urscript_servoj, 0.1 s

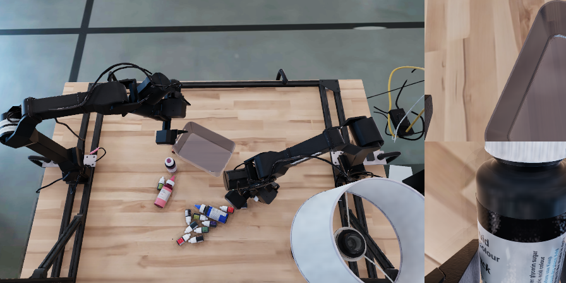R joints 11 106 67 -42 7 -127, -47 -110 30, 9 17 -98, -74 68 5, 35. L joints 17 84 74 -39 1 26, 114 78 224, 17 -62 -76, -96 7 -27, 80. Camera -320 -24 1027, 40 2 -91, 0 -100 -2
servoj([0.1979, 1.8554, 1.1665, -0.7390, 0.1189, -2.2088]) # right
rq_move(142) # right
servoj([0.3011, 1.4669, 1.2908, -0.6804, 0.0225, 0.4569]) # left
rq_move(0) # left

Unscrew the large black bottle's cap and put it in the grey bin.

servoj([0.1487, 1.8194, 1.1659, -0.7541, 0.0872, -2.1535]) # right
rq_move(255) # right
